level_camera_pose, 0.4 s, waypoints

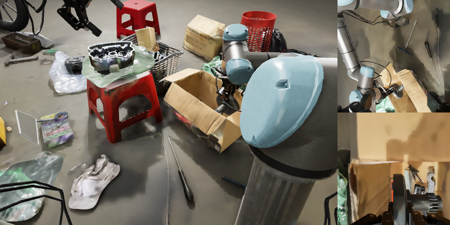R 257 561 725, 15 97 18, -76 23 -61, 23. L -140 187 545, 71 71 -3, -71 71 3, 88. Camera 759, 0 66 75, 100 -1 0
R564640431515597518424523439023 L465547386571571497429571503088

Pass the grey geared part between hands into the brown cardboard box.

R565659428515597518424523439000 L465547386571571497429571503087
